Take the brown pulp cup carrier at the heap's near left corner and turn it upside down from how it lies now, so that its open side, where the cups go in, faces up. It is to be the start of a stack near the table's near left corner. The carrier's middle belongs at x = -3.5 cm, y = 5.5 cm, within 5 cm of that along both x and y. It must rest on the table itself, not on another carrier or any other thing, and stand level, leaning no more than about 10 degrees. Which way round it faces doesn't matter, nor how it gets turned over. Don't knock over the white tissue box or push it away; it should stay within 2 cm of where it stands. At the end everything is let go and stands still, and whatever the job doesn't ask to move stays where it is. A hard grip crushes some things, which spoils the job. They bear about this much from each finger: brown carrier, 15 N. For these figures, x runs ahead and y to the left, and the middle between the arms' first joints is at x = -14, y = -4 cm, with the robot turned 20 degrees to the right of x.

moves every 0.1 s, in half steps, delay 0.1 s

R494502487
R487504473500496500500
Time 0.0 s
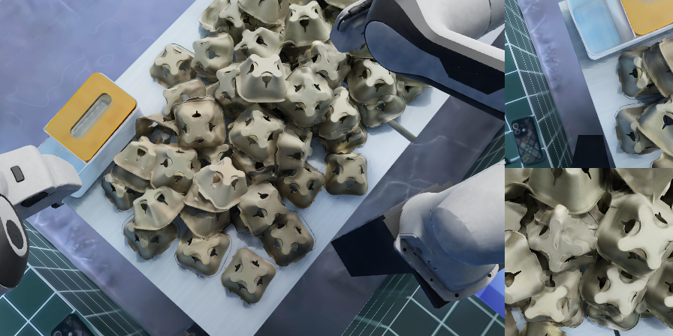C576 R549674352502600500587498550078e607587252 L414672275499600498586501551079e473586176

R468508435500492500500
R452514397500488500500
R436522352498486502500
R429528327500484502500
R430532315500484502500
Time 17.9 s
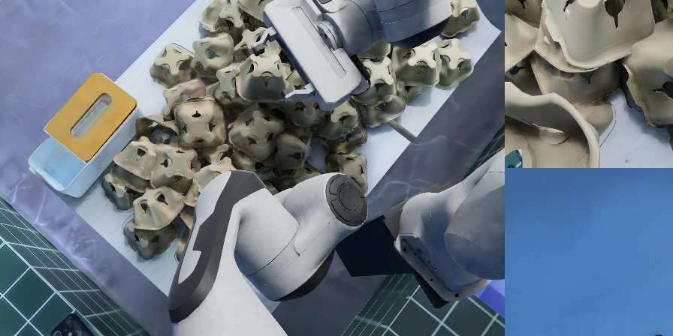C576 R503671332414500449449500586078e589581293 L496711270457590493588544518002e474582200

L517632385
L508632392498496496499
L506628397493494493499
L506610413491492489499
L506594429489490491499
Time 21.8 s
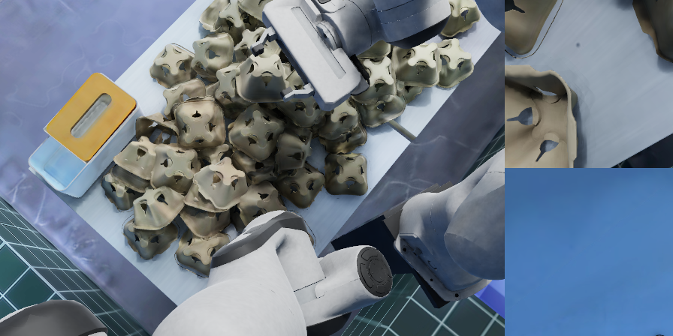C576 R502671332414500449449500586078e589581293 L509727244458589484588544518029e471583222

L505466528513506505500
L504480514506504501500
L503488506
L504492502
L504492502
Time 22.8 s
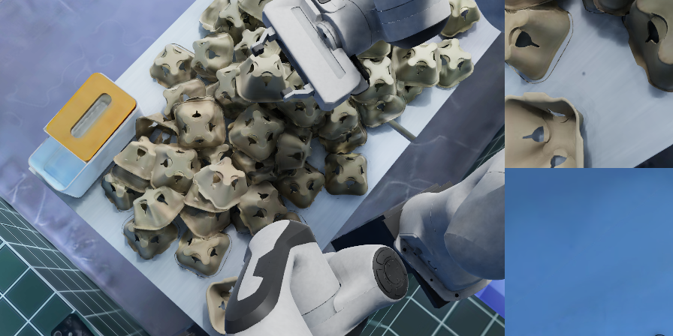C576 R502672332414500449449500586078e589581293 L510721249456589491587545518029e477583204

hold
hold
hold
hold
hold
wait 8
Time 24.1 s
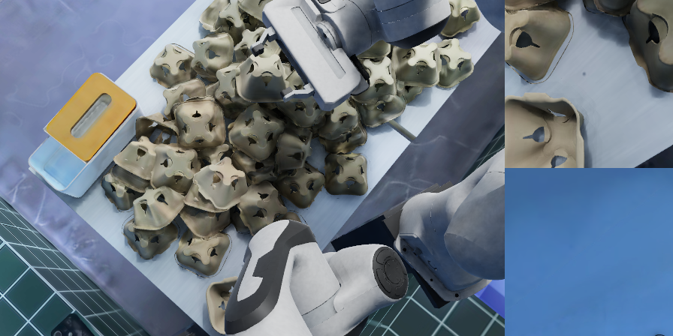C576 R502672332414500449449500586078e589581293 L510721249456589491587545518029e477583204

done
